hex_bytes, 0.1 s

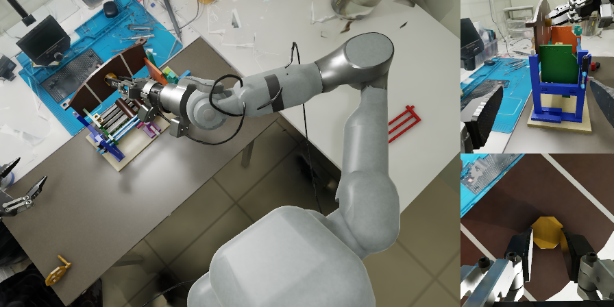R -300 842 425, -86 30 42, -49 -71 -50, 28. L -482 861 198, 53 17 83, 84 0 -54, 80. Camera 1074, 0 96 26, 100 0 0

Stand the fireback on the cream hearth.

8237DF80B803805806FFF80080080080080080032F
